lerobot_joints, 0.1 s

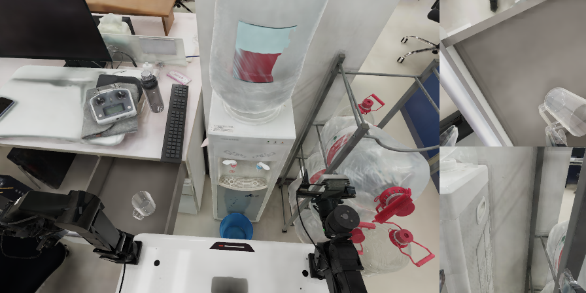R joints 6 2 0 1 4 0, 245 -290 166, 100 1 -5, 1 -100 0, 88. L joints 87 83 42 -46 22 25, 75 510 40, 34 0 -94, 83 -48 30, 65. Camera -124 3 838, 56 4 -83, 7 -100 0
{"right_j1.pos": 5.6, "right_j2.pos": 1.7, "right_j3.pos": 0.0, "right_j4.pos": 1.0, "right_j5.pos": 4.2, "right_j6.pos": 0.3, "right_grip.pos": 100, "left_j1.pos": 86.7, "left_j2.pos": 83.1, "left_j3.pos": 41.8, "left_j4.pos": -46.1, "left_j5.pos": 22.2, "left_j6.pos": 25.3, "left_grip.pos": 75}

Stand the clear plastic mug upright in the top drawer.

{"right_j1.pos": 5.6, "right_j2.pos": 1.7, "right_j3.pos": 0.0, "right_j4.pos": 1.0, "right_j5.pos": 4.2, "right_j6.pos": 0.3, "right_grip.pos": 100, "left_j1.pos": 80.7, "left_j2.pos": 75.4, "left_j3.pos": 40.2, "left_j4.pos": -50.3, "left_j5.pos": 23.8, "left_j6.pos": 33.6, "left_grip.pos": 83}
